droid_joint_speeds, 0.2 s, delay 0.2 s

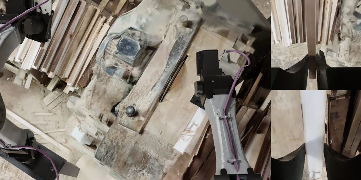R joints 33 129 115 -64 16 33, 401 -83 413, 31 -12 -94, -4 -99 11, 32. L joints 27 94 65 -31 9 14, 342 465 425, 51 9 -85, 19 -98 1, 12. Camera 73 -29 1392, 25 15 -96, 52 -86 0

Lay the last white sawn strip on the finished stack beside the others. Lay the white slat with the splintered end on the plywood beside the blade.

[0.01, 0.19, 0.33, -0.20, -0.01, 0.01, 1.00, 0.17, 0.23, 0.04, 0.14, 0.08, 0.17, 1.00]
